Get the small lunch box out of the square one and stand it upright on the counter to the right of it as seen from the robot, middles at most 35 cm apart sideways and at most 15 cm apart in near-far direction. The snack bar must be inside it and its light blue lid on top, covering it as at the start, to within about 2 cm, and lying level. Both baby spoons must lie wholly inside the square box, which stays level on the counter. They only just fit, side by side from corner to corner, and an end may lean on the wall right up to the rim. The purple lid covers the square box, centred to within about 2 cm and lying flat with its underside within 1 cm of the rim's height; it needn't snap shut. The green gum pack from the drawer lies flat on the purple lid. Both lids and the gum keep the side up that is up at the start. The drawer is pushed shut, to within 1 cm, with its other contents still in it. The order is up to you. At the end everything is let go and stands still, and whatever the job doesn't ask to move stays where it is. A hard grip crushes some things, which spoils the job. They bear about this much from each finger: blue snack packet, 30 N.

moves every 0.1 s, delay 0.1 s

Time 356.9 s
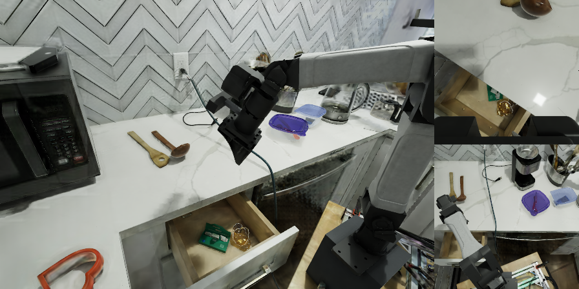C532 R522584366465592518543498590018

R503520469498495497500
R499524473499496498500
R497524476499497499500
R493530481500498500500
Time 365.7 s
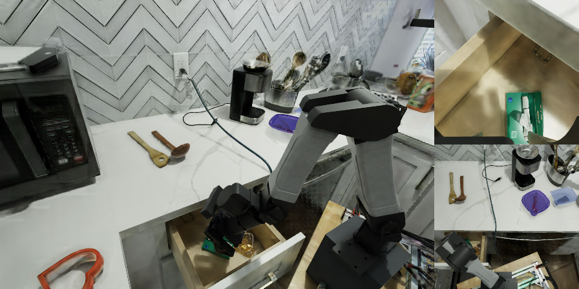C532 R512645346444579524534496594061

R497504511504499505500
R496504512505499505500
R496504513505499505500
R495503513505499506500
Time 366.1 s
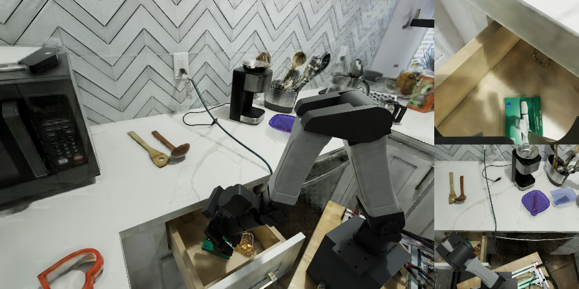C532 R510646348440576525534495594061

R495502513505499506500
R495502512506499506505
R495502512506499506505
R497501510505499505500
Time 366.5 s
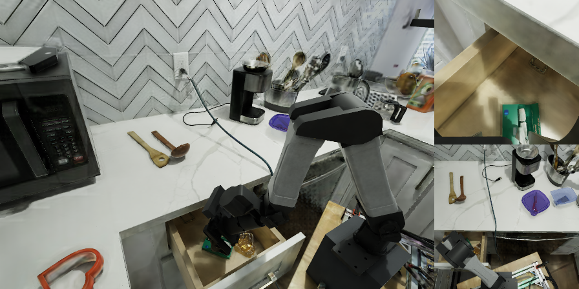C532 R508646349436572527534495594064

R499501509504499503500
R500500508503499502500
R502501507
R503502506
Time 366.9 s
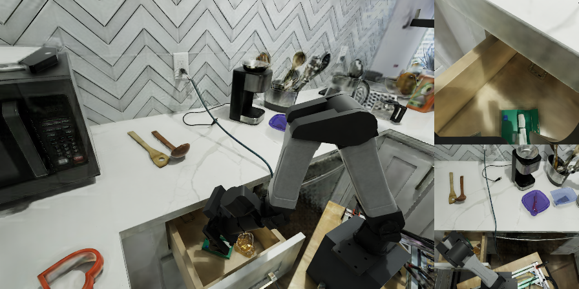C532 R507646350433569528534494594066

R504503506
R504503504
R503502503
hold
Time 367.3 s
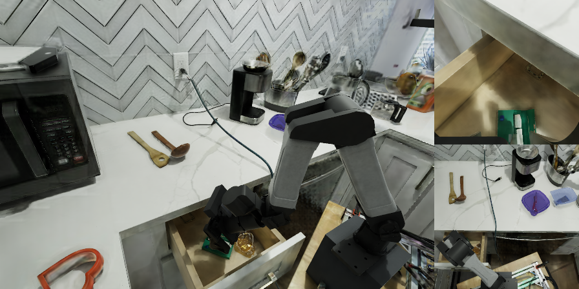C532 R508647352434569529534492594066

hold
hold
hold
hold
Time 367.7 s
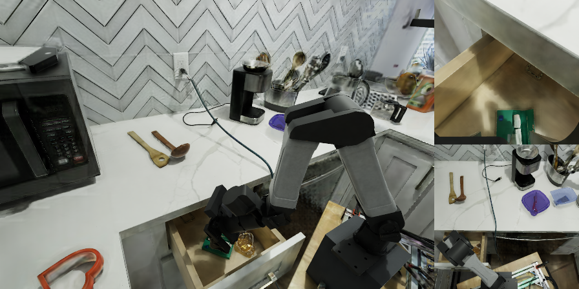C532 R508646352433568529533492594066

R500504500
R500507500
R500508500500500501500
R498507500
R497505501501499503500
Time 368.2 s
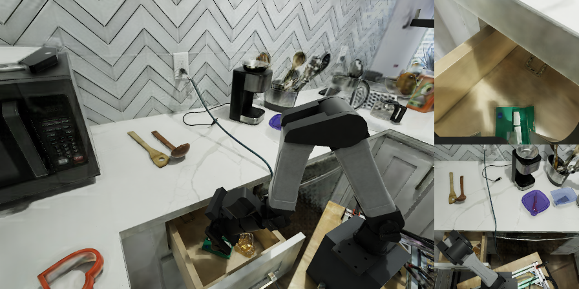C532 R509649352434569530533492594066

R496503502501499504500
R497503502501499503500
R497504502500499503500
R496503501500498503500
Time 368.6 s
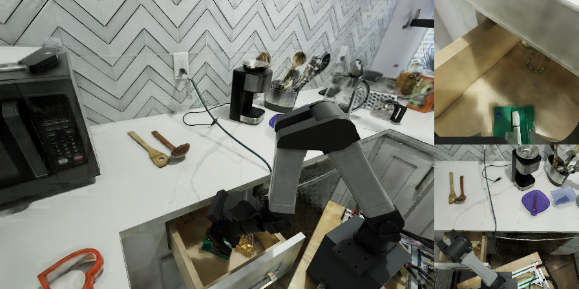C532 R509652353433568530533491594066

R497504501
R497504501
R496504501
R496505500
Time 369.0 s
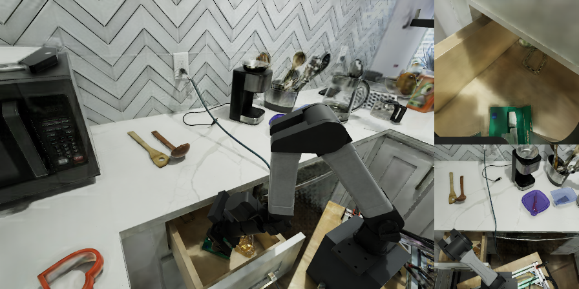C532 R510654355433567531534490594066

R495506499
R494504498499498502500
R492504498499498502500
R490503498499498503500
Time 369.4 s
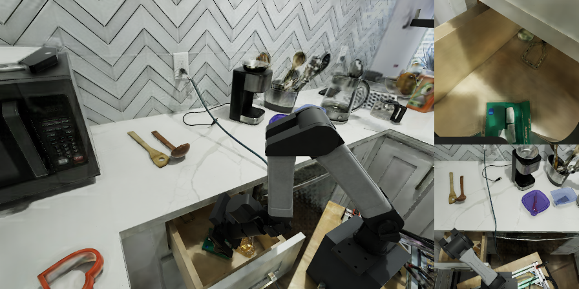C532 R511656355433568531534490594066

R489503498499498503500
R488504498499498503500
R487504498499498503500
R487503498499498504500
